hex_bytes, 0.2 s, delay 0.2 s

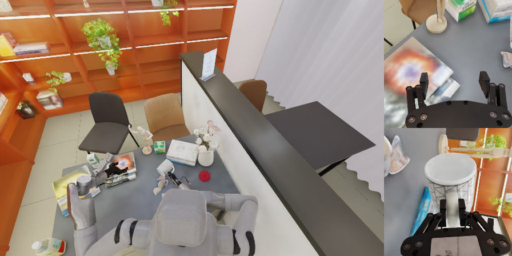R -121 1055 495, -63 27 73, -19 -96 19, 16. L -419 944 492, 34 59 74, 90 2 -43, 70. Camera 1176, 2 75 66, 100 -3 0

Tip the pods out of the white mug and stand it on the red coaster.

800800800810810CFCFFF800800800800800800000
